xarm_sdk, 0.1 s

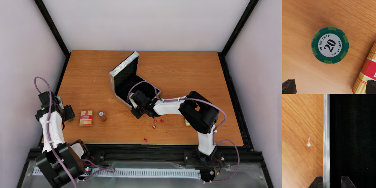R 276 53 29, 38 42 -82, 76 -65 2, 13. L 191 417 107, 35 18 -92, 49 -87 1, 58. Camera -175 4 934, 52 1 -85, 1 -100 -1
right.set_servo_cartesian([275.9, 53.0, 28.6, 178.8, -34.8, 50.2])
right.set_gripper_position(128)
left.set_servo_cartesian([191.1, 417.3, 106.7, 179.4, -23.3, 29.3])
left.set_gripper_position(556)

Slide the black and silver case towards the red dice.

right.set_servo_cartesian([263.8, 46.3, 29.7, 179.7, -33.8, 49.4])
right.set_gripper_position(0)
left.set_servo_cartesian([193.6, 419.0, 117.3, 179.6, -24.3, 28.9])
left.set_gripper_position(561)
